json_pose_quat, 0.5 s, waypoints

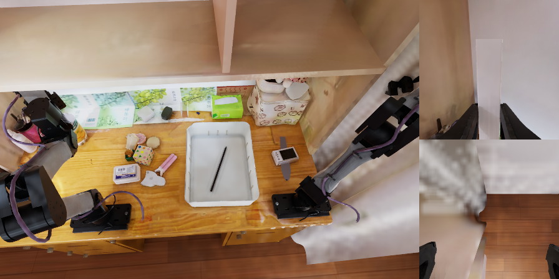R 270 -636 309, 47 -3 -88, -1 -100 3, 90. L 339 518 295, 76 65 6, 65 -76 -1, 17. Camera -202 -12 858, 50 -3 -86, -6 -100 0
{"right": {"position": [0.270, -0.636, 0.309], "rotation": [0.015, 0.970, -0.001, 0.242], "gripper": 0.090}, "left": {"position": [0.339, 0.518, 0.295], "rotation": [0.252, -0.644, -0.235, -0.683], "gripper": 0.017}}

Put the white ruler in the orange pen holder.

{"left": {"position": [0.348, 0.523, 0.216], "rotation": [0.243, -0.677, -0.242, -0.651], "gripper": 0.013}}
